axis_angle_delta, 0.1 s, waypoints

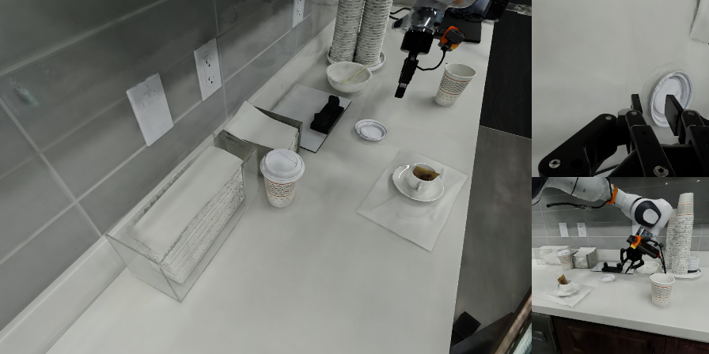R 617 -207 86, -24 47 -85, -35 77 53, 26. Camera 271 601 576, 51 -43 -74, -64 -77 1

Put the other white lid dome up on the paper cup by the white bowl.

position: 1.7 3.0 -0.6; rotation: 0.88 0.20 -0.44 5.6; gripper: 2.7
